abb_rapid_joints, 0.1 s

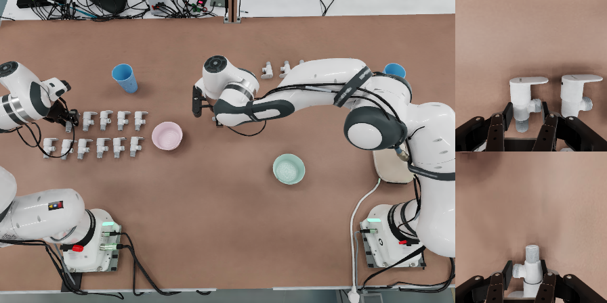R joints 39 56 20 -75 -20 127 -27, 431 70 19, 0 0 -100, 100 2 0, 44. L joints 12 16 7 -145 -3 161 21, 424 688 19, 0 0 -100, 2 -100 0, 47. Camera -88 40 1025, 35 0 -94, -1 -100 -1
T_ROB_R: MoveAbsJ [39.4,55.8,20.2,-75.1,-20.1,126.9,-26.7], vmax, fine, tool0;
T_ROB_R: g_MoveTo 44.4;
T_ROB_L: MoveAbsJ [12.2,16.4,6.8,-145.2,-3.4,160.9,21.4], vmax, fine, tool0;
T_ROB_L: g_MoveTo 46.6;

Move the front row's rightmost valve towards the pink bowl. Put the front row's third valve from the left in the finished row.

T_ROB_R: MoveAbsJ [39.4,55.8,20.2,-74.9,-19.9,126.3,-26.8], vmax, fine, tool0;
T_ROB_R: g_MoveTo 55.9;
T_ROB_L: g_MoveTo 56.3;
